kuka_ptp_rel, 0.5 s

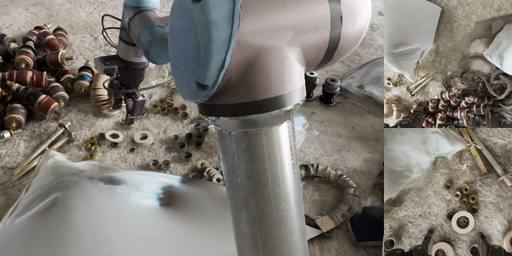R joints 95 -62 89 -117 -74 79, 625 -41 97, -4 26 -96, 96 29 4, 64. L joints 72 -127 113 -102 -82 -16, 366 362 413, 48 -1 -88, -1 100 -2, 88. Camera -118 0 714, 70 -22 -68, -30 -95 0

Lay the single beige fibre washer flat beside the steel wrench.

R: PTP_REL {A1 0.66, A2 1.75, A3 -0.66, A4 -1.52, A5 -0.23, A6 0.49}
R: GRIP(64.1)
